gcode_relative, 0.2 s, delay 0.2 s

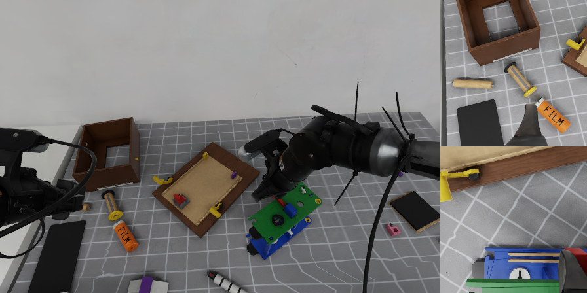R 299 -63 122, 22 15 -97, 57 -82 0, 11. L 220 305 260, 60 0 -80, -12 -99 -9, 49. Camera 11 38 597, 66 2 -75, 0 -100 -3

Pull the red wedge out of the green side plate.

T1 G91 G1 X4.5 Y2.5 Z0.0 A0.0 B0.0 C0.0 S0.0
T2 G91 G1 X0.0 Y0.0 Z0.0 A0.0 B0.0 C0.0 S49.4
